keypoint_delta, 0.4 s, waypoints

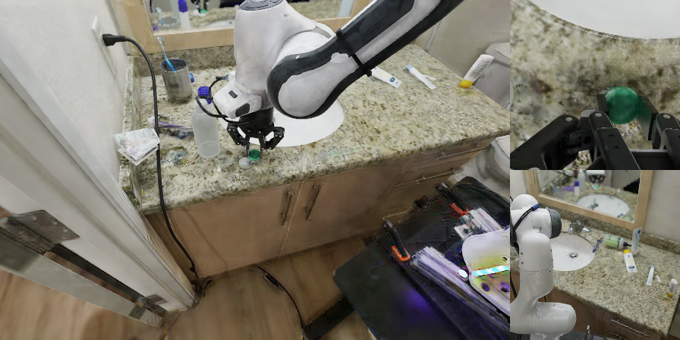R 13 482 431, 0 100 0, 99 0 -16, 32. Camera 509, 2 79 61, 100 -3 0

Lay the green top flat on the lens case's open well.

R502499500469499506532499495
